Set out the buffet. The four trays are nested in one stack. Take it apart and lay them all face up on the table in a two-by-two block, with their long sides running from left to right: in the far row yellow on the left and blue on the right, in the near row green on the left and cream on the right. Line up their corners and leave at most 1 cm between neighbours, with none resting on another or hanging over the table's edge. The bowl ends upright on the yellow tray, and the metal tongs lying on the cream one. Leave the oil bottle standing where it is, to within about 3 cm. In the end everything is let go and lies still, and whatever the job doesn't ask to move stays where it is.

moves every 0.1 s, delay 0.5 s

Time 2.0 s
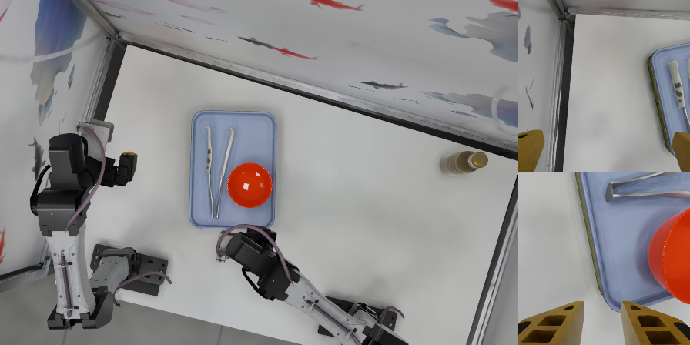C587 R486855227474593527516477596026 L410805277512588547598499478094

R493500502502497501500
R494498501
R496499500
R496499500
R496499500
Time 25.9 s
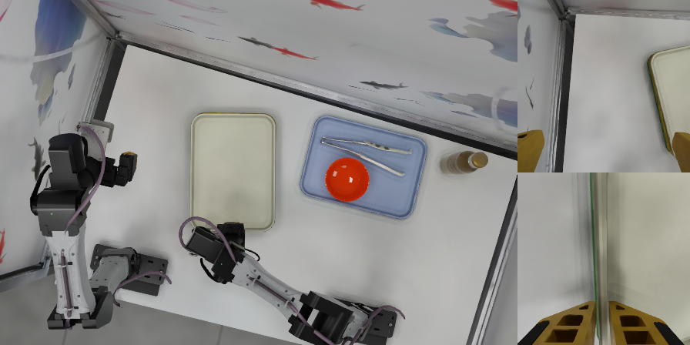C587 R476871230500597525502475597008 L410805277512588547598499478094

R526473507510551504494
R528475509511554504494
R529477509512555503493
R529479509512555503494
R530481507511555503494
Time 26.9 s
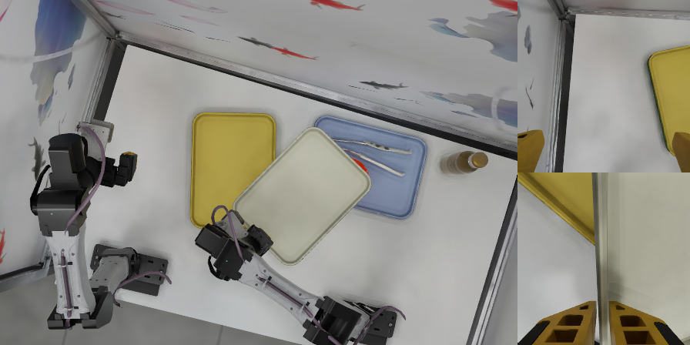C587 R495858225524596513572473564008 L410805277512588547598499478094

R524524495505536501493
R516530497505526501493
R510526497505516500493
R508522498504509499493
R508515499503506497493
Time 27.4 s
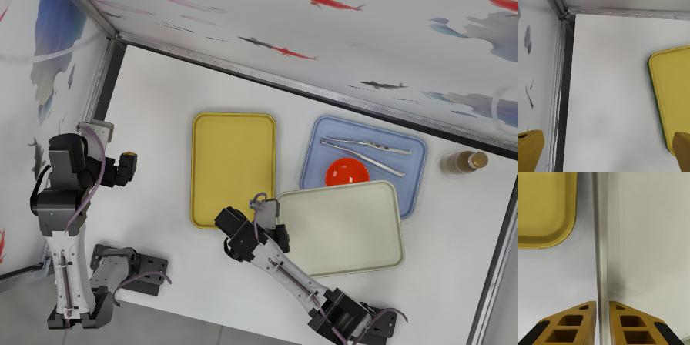C587 R507860224529596498595471507008 L410805277512588547598499478094

R508510499502504497493
R508505500501503496494
R507501500501502497493
R506499501501502497493
R506499501502502497493
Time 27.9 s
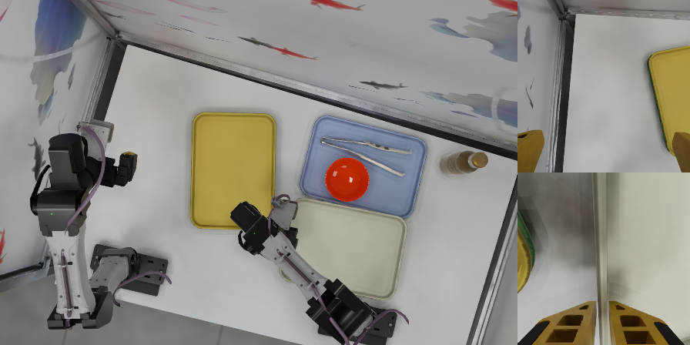C587 R511874223525597494595475480008 L410805277512588547598499478094

R506499501502501497493
R506498501502501497493
R506498501502501497493
R507498501502501497493
R507498501502501497493
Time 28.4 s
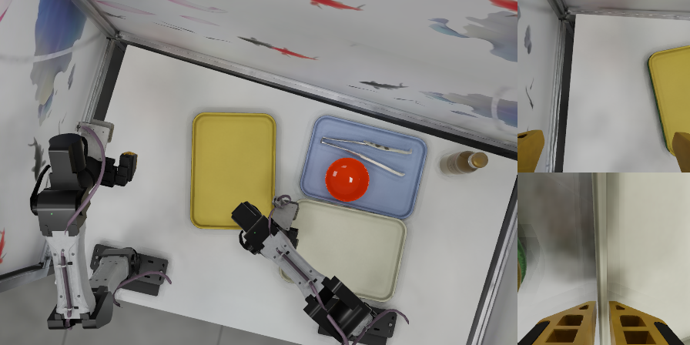C587 R511876222525597493594474479008 L410805277512588547598499478094

R506498501502501497493
R506498501502501497493
R506498501502501497493
R506498501502501497493
R506498501502501497493
R506498501502501497493
R505498502502501497493
R504498502
R504498501
R503498501
R503498500
R503498500
R502498500
R503498500
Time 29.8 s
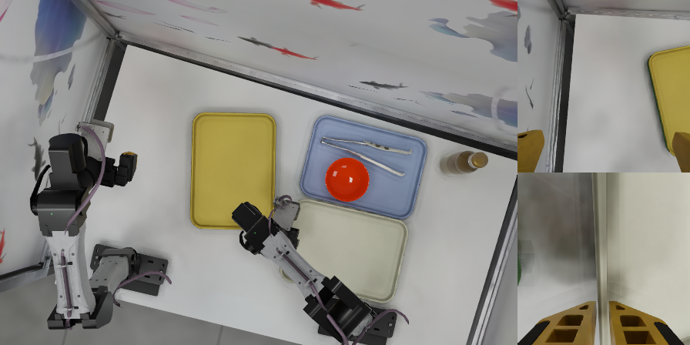C587 R512876223526596494594473477008 L410805277512588547598499478094

R502498500
R502498500
R503500500
R502503501
R502507501500501499493
R501511502
R501513501
R502512500
R502508501
R501506501
R500504501
R501503501
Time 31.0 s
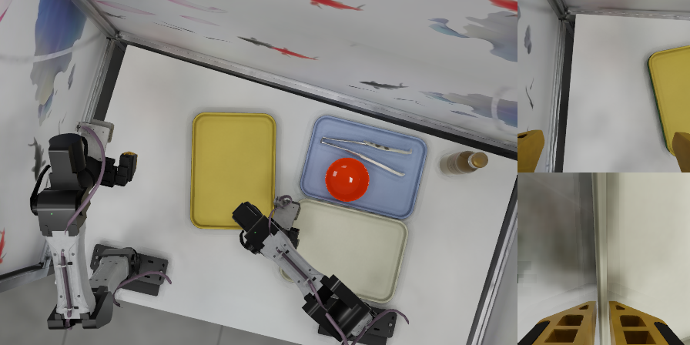C587 R512878223526596494593473477008 L410805277512588547598499478094

R501503501
R501503501
R501503501
R501502501
R501502501
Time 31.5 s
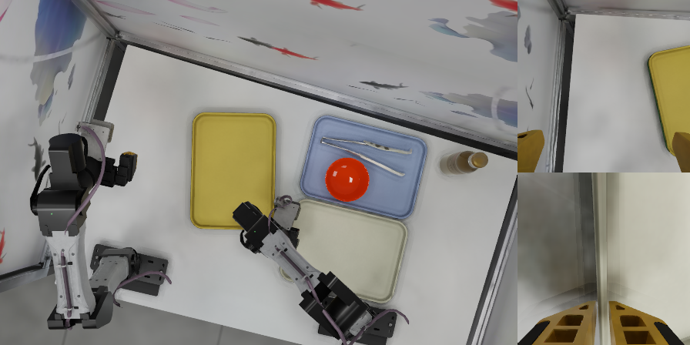C587 R512880223527596493593472476008 L410805277512588547598499478094

R501502501
R501502501
R501502501
R501502501
R501502501
R501502500
R501502500
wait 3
R501501500500500499524
R501501500500500499524
R499500500500500500517
R496497500
R496498500
R496498500
R496497500
R496497500
R495493502502501504500
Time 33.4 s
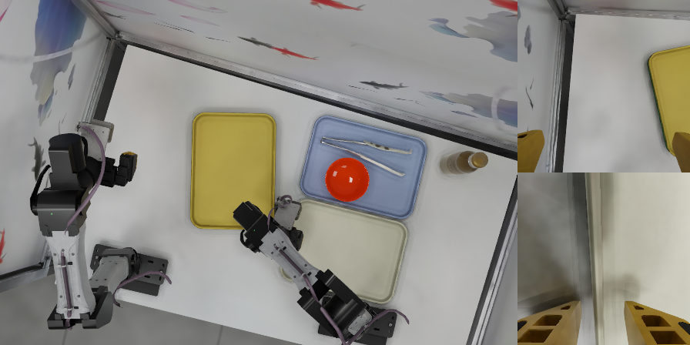C587 R514881223529595494592470477030 L410805277512588547598499478094

R493489504504501505500
R493482504504501506500
R493476504505501507500
R491463506508501510500
R491451508510501512500
R507451514510506514500
R522455521509509516500
R542462527508513518500
R552468526506513519500
R555472527506512519500
R553474527507510520500
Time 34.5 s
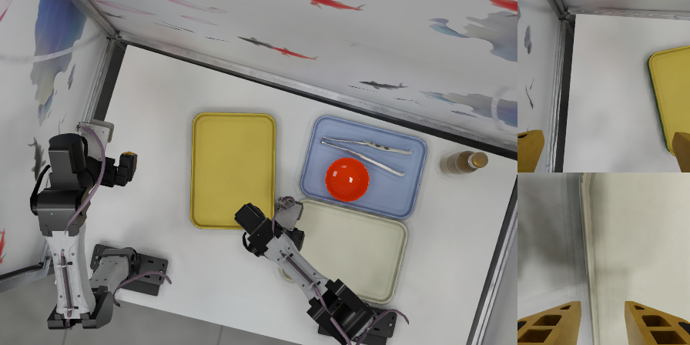C587 R514874224525597500593476474030 L410805277512588547598499478094

R549476527509508520500
R545477527510507520500
R535481527511505518500
R528482529513503517500
R513490528513500514500
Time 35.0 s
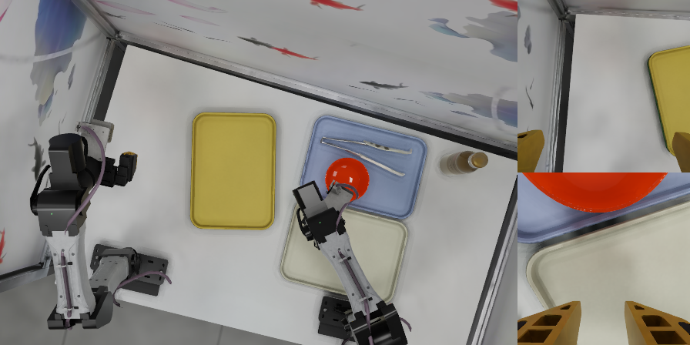C587 R538863236511599505585493447030 L410805277512588547598499478094

R503498526511498512500
R492501519507496509500
R488502511505495508500
R487497507504496507500
R488495505503496507500
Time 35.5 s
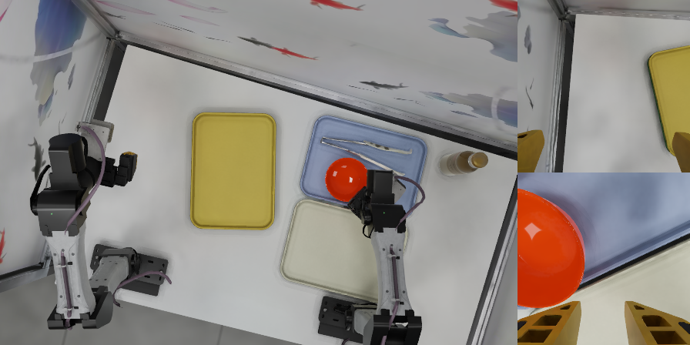C587 R561862245499599512572509431030 L410805277512588547598499478094

R489493505503496506500
R489493505504496506500
R489492505504496506500
R489492505504496506500
R489492505504497506500
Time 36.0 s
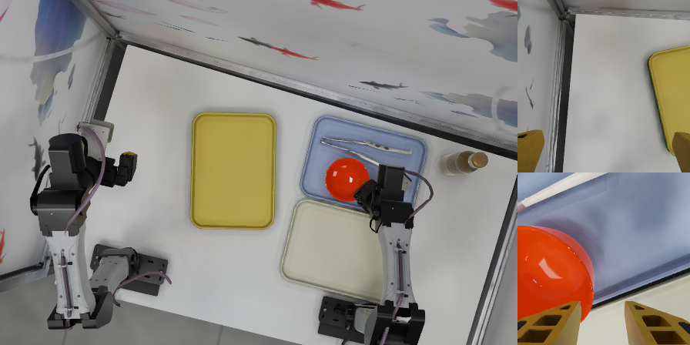C587 R563865250495598517571516431030 L410805277512588547598499478094

R489492505504497506500
R489491505504497506500
R489491505504497506500
R489491505504497506500
R489492505504497506500
R489492505504497506500
R491492504504497505500
R492492504504497504500
R492492504504497504500
R492492504503497504500
R493492504503497504500
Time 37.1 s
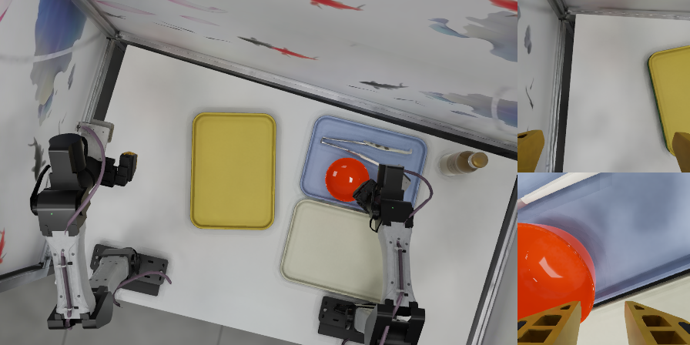C587 R563865250493598517571516432031 L410805277512588547598499478094

R493492504504497504500
R493492504504497504500
R493492504503497504500
R493492504503498504500
R493492504503498504500
R493492504503498504500
R493492504503498504500
R492497505503498504500
R492503506502498504500
R492513507499498503500
R491523505496498503500
R491524503495498503500
R491520502495499503500
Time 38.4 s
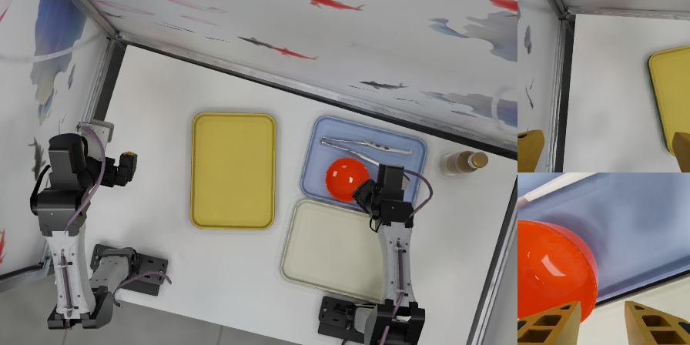C587 R562865250492598517572517433031 L410805277512588547598499478094

R491513502497499502500
R491508503
R491502503
R492500502
R492500501
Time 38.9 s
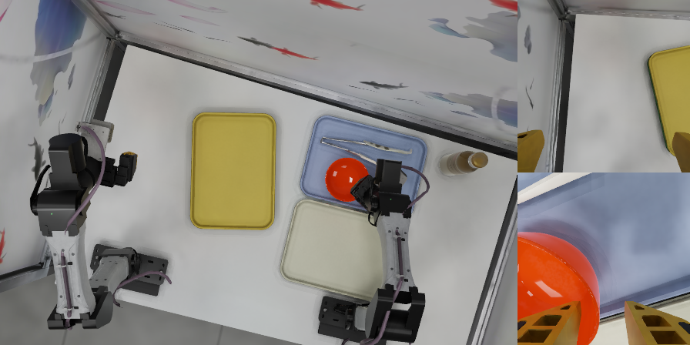C587 R562872252491599513572516432031 L410805277512588547598499478094

R492500501
R492500501
R492500501
R494500501
R496500500
